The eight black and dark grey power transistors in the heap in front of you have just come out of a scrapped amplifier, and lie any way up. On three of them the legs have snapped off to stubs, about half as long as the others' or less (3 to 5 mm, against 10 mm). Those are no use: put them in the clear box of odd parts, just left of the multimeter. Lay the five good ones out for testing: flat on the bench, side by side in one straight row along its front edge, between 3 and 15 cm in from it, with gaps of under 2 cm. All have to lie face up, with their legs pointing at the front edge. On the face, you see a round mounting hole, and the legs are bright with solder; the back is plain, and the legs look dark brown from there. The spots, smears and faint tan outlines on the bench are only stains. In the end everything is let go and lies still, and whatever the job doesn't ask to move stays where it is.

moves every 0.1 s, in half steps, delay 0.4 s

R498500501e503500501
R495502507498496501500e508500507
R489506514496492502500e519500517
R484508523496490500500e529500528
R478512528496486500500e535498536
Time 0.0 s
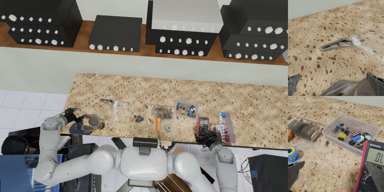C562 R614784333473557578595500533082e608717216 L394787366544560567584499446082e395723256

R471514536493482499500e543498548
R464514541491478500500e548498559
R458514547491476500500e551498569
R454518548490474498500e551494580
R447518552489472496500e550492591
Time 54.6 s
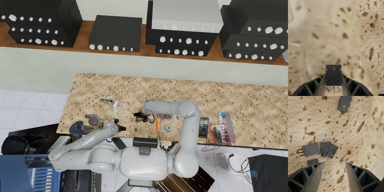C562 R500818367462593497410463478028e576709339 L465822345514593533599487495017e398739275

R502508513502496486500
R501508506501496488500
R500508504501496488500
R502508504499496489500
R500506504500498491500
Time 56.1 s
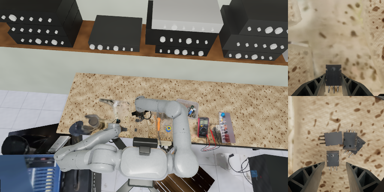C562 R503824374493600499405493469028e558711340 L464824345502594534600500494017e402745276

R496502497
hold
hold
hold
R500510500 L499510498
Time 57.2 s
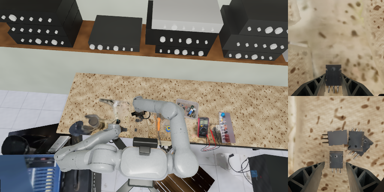C562 R504827375499600499405499467028e554714340 L463825345503594535600500494017e402745276

R499502503500500500487 L499502498498500501510
R498500501500500500493 L499502498498500501505
hold
hold
hold
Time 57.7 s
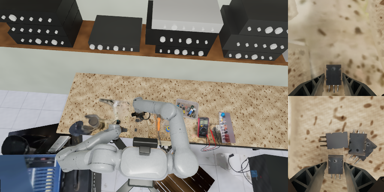C562 R504830375499600499406499467020e553717339 L463829346502594535600500495025e403748276

R499490498 L499490498
R499478498 L499478498
R500468504502488499500 L496478491
R502466508502474499500 L490484483
R500466504501466502500 L489492477
R501466506501464502500 L489494477
R503466505502464499500 L488496475
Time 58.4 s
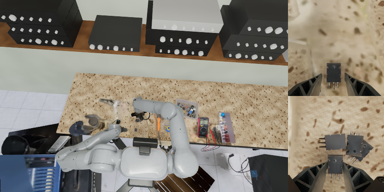C562 R504828374500600499406499465018e553715340 L463827345502594534600500495028e402746276

R500466504502464499500 L488496475
R499478503501436502500 L487496473
R501490506501408502500e480468496 L488496475
R504498500500396500500e463460493 L488496475
R507496501501390497500e455458490 L488496475
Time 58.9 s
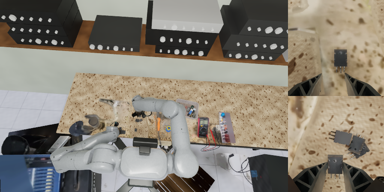C562 R504821374500600499422500438018e554708340 L460825340501594534600500496028e399739274

R508494498500426496500 L492498484
R508494503502440495500 L493498486
R502496504502430499500 L494496483
R504496503502436499500 L494496483
R504496503502442499500 L495498485
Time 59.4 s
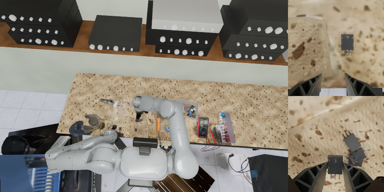C562 R503819374498600499485499401018e549702339 L457824334501594534600500496028e395731274

R501496502502442499500e497496499 L493498486
R501496502501446497500e503500501 L493498486
R497498499498456501500 L496498487
R500500500498462501500 L497498488
R504498503500464500500 L497498488
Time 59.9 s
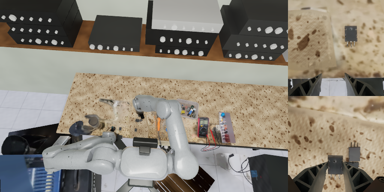C562 R504819374500600500542500409018e545698337 L455824330501594534600500496028e394726274

R502496504502464499500 L497498488
R500496504502466499500 L498498487
R501498502502466499500e510502502 L499500489
R500498504502470499500e515504504 L497500490
R499500498499486503500 L497498490
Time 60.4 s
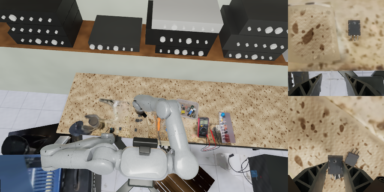C562 R504819374500600499574500433018e544698337 L454823328501594534600500496027e393722275

L497498490
L499498489
L497498490
Re515508504 L497498490
Re518510505 L497500490
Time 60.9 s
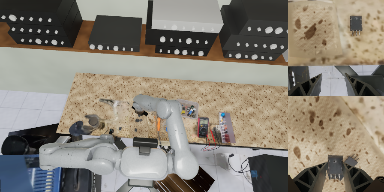C562 R504819374500600500587500451018e545698338 L453823326501594534600500496027e393718276

L500500491
L502500495
hold
hold
hold
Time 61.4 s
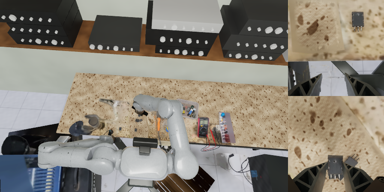C562 R504819374499600500587501451018e547699338 L452823324501594534600500495027e392716277

hold
hold
hold
hold
hold
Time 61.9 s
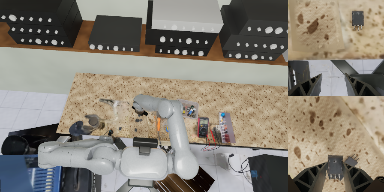C562 R504819374499600500587501451018e547699338 L452823324501594534600500495027e392715278

R492506484499492498500e496504500
R470520441498474496500e486510498
R443532390496454495500e476516496
R422534360496442500500e469522495
R424526365497446504500e471520496
R445514404498462505500e480514496
R474504455499484503500e490506498
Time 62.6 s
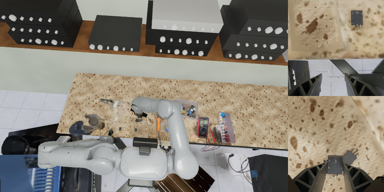C562 R501821368502600501593498463018e546700338 L452823324502594534600500495027e392715278

R493500490
hold
hold
hold
R500508500
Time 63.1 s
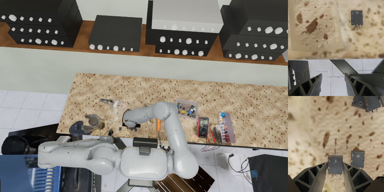C562 R488825346500600500600500494018e542704337 L452823324502594534600500495027e392715278

R500516500
R500514500
R500512500
R501514502
R500514500
R500508500
R500506500
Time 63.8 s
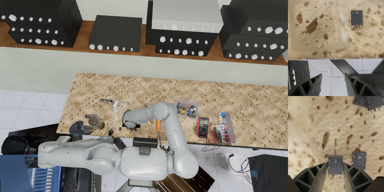C562 R488828345500600500600500494018e541706337 L452823324502594534600500495027e392715278

R501504502500498500510
R500502500500498500510
R498500501500500500506
hold
hold
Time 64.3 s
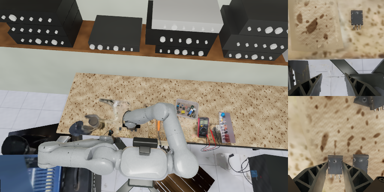C562 R488830345500600500600500494020e541707337 L452823324502594534600500495027e392715278

hold
R500492500
R500482500
R501476502
R502476504
R502476504
R501476506
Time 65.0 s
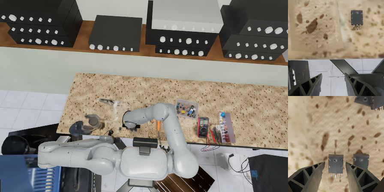C562 R488829345501600500600499495027e540707337 L452823324502594534600500495027e392715278

R501484506
R500492504
hold
hold
hold
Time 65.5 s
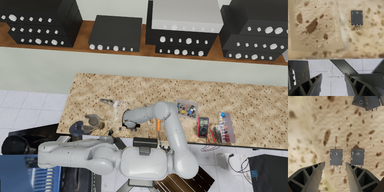C562 R488824345501600500600499495027e542703337 L452823324502594534600500495027e392715278

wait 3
R500500504501506502500e503500501
R502500519500526504500e512502503
R508498540501550506500e523506507
R520500559503570505500e535510508
R534500566501582506500e540514510
R547502566499586503500e545514510
R561504562499584498500e544516508
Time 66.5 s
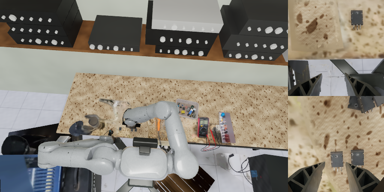C562 R488823346499600500599501487027e543702337 L452823324502594534600500495027e392715278

R559506545496574495500e538514506
R554506530496556495500e530512503
R535504519498534496500e519508502
R514504507499514498500e509506500
R501504502
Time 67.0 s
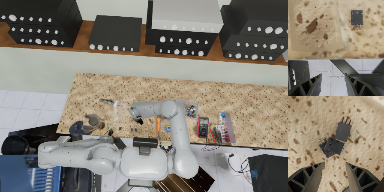C562 R499823363498600501560502420027e553705340 L452823324502594534600500495027e392715278

R500502500
hold
hold
hold
hold
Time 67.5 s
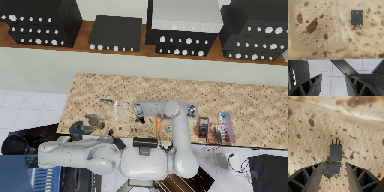C562 R505824366500600500542500409027e557707340 L452823324502594534600500495027e392715278

R500510500
R500518500
R499522498
R499522498
R500514500
R500512500
R498514501
R499514498
R499510498
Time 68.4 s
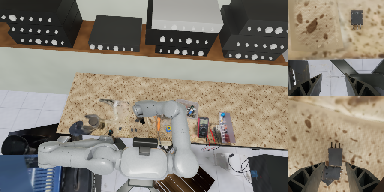C562 R505827366500600500542499409027e556709340 L452823324502594534600500495027e392715278

R498506501
R498504501500500500487
R498502501500500500487
R500502500500498500493
hold
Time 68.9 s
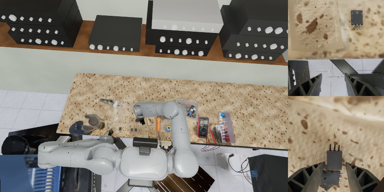C562 R505830366500600500542499409027e555711340 L452823324502594534600500495027e392715278

hold
hold
R499492498
R499484498500500500507
R501476502
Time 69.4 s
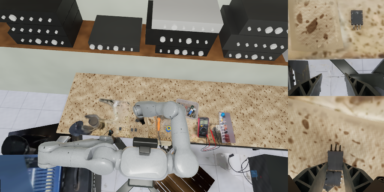C562 R505830366500600500542500409018e555711340 L452823324502594534600500495027e392715278

R500474504
R500474504
R499476503
R502484504500548500500
R501492502500596500500
R499500498499610503500
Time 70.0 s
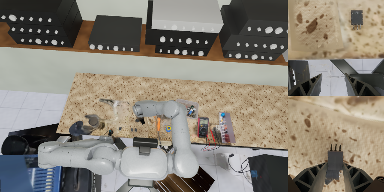C562 R505826366501600499542499409018e557710340 L452823324502594534600500495027e392715278

R499504494497610504500
R501506493496612502500e525546492
R505504497497622499500
R510500497498590496500
R516502492495560494500e498496501
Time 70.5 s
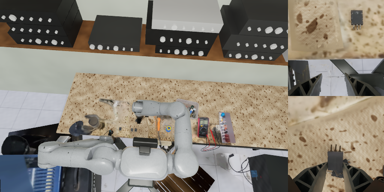C562 R504823367500600501480501402018e564716340 L452823324502594534600500495027e392715278

R513500494496526495500e495490503
R505496506
R501496506
R502498504
R502498504
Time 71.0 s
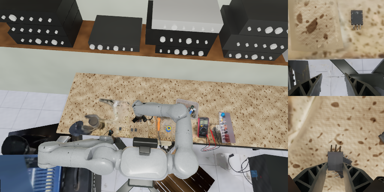C562 R504824365499600498428498431018e566721339 L452823324502594534600500495027e392715278

R502498504
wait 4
R493492495495506513500 L507494505500500487500
R487484486490514529500 L517488512500500476500
R489480487488518535500 L508484516500500476500
R493484486487516533500e554486492 L510484517500500476500
R492484484487516533500e547484491 L508486516500500476500
R495480489488516530500 L512486516499500474500
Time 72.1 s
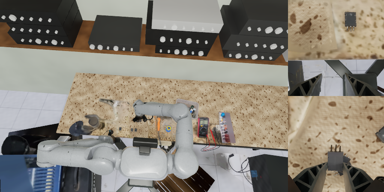C562 R503823365493600497426492433018e569720339 L455822324509594534600492495027e392712279

R493480490487516533500 L510486517500500476500
R491482486486516536500 L511486519500500476500
R492484484485516534500 L510486517499498474500
R492484484485516534500 L510486517499498474500
R490484485487516533500 L512486516500500476500
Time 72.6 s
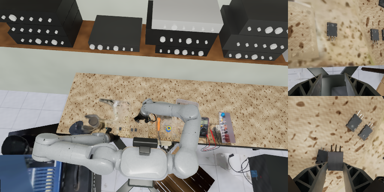C562 R499817361462592489425462446018e583719336 L460818327533589532594467495027e393700284

R492484484487516533500e535518476 L515486517500500473500
R490484485485516534500e531520476 L515486517500498471500
R492486484484516532500 L512488516499498474500
R492486484484516532500 L515488517499498474500
R490484485485516534500 L518486518500498473500
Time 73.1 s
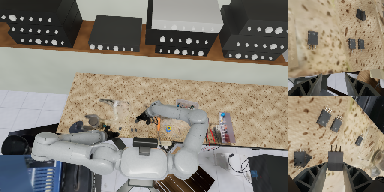C562 R496811358433573486436434462018e594724330 L465813331554578531583444495027e394699284

R490484485485516534500 L516486519500498471500
R492486484485516534500 L516486519500498471500
R490486485484516532500 L517486521500498473500
R490488485484516532500 L518484520500500473500
R490486485485516534500 L518484520500498471500
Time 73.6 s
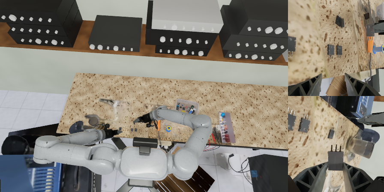C562 R492806354413547488456413478018e601731324 L470809334572562530566425497027e393705282

R490488485485516534500 L517484521500498471500
R490486483484516532500 L518484520500498471500
R488486484484516532500 L517484523500498471500
R492494488492510520500 L515488517500498478500
R495504494496502506500 L510490517500498482500
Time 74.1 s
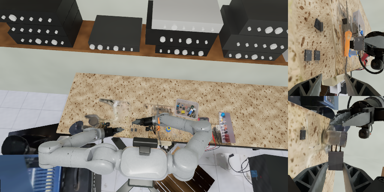C562 R489800351401517497483402494018e603739318 L475805337586542529544410498027e393718277

L510490511499498485500
L507494510501498488500
L508494507501500488500
L508494507499500489500
L506496508499500489500
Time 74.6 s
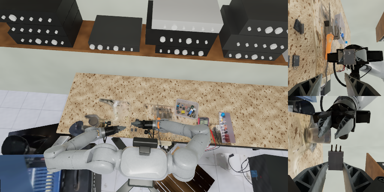C562 R488798348400500505501400502018e602745315 L479802340592524529526403499027e395729274

L506496508499500489500
L506496508500498491500
L505494506500498491500
L505496506500500491500
L505496506500500491500
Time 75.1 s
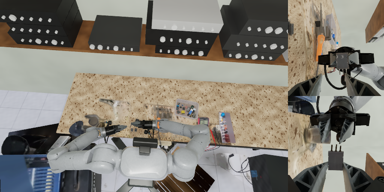C562 R488798348400499504501400502018e602746315 L481800342595514529515401499027e397736274

L506496508500498491500
L507496505500500491500
L507496505500500491500
L506494508500498491500
L504496505499500494500
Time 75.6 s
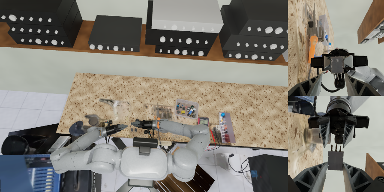C562 R488798348400499504501400502018e602746315 L482798343595506530506400500027e399740274

hold
hold
hold
hold
L508502503
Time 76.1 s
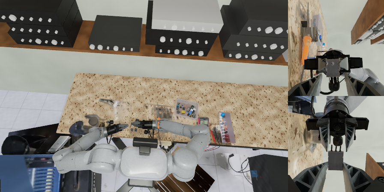C562 R488798348400499504501400502018e602746315 L484797344596500530500400500027e401744274

L513500505
L512500503
L512498503497500499500
L512500503
L512498503
L512498503
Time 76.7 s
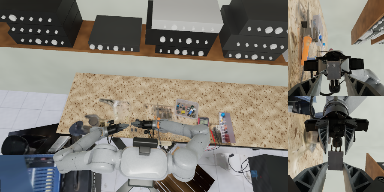C562 R488798348400499504501400502018e602746315 L485798345595500530500400500027e401744274

L510498502
L507498501
L505500502498500501487
L504500500498500501487
L502498499500500500492
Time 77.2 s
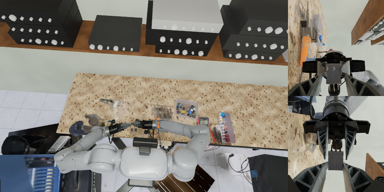C562 R488798348400499504501400502018e602746315 L488797345595500530500400501027e402746274

hold
hold
hold
L502498499500500500507
hold
